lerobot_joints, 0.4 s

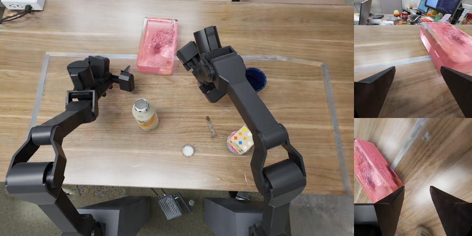R joints 21 126 108 -46 -5 70, 495 -48 84, 39 23 -89, -66 -61 -44, 43. L joints 3 121 64 28 20 5, 542 219 47, 84 -30 -45, -28 -95 9, 79. Camera 150 2 753, 28 1 -96, 2 -100 0
{"right_j1.pos": 20.6, "right_j2.pos": 126.2, "right_j3.pos": 108.2, "right_j4.pos": -45.7, "right_j5.pos": -4.6, "right_j6.pos": 70.4, "right_grip.pos": 50, "left_j1.pos": 3.0, "left_j2.pos": 120.8, "left_j3.pos": 63.6, "left_j4.pos": 28.4, "left_j5.pos": 19.8, "left_j6.pos": 4.5, "left_grip.pos": 91}

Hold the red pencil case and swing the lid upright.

{"right_j1.pos": 16.7, "right_j2.pos": 136.4, "right_j3.pos": 114.2, "right_j4.pos": -33.1, "right_j5.pos": -18.8, "right_j6.pos": 68.1, "right_grip.pos": 50, "left_j1.pos": 3.0, "left_j2.pos": 120.9, "left_j3.pos": 62.9, "left_j4.pos": 29.9, "left_j5.pos": 19.9, "left_j6.pos": 7.5, "left_grip.pos": 92}
